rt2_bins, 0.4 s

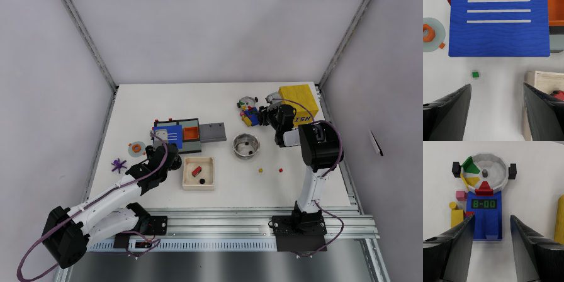R 507 -205 81, 89 37 -25, 39 -92 1, 44. L 246 213 126, 81 8 -58, 10 -99 1, 63. Camera -177 15 966, 51 2 -86, 0 -100 -2

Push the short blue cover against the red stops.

0 128 128 129 129 128 128 126 146 128 129 127 124 124 62
